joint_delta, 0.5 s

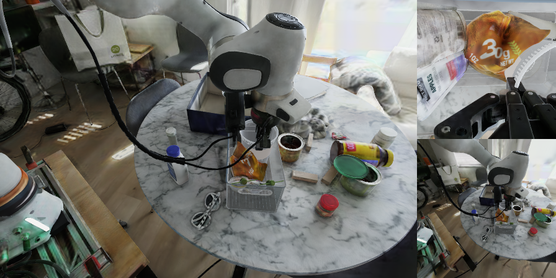R joints -25 29 -11 -102 15 132 6, 552 -365 126, 7 7 -100, 78 62 10, 3. Camera 154 -572 571, 50 53 -69, 69 -72 -5

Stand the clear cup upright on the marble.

R493499509496499512500497
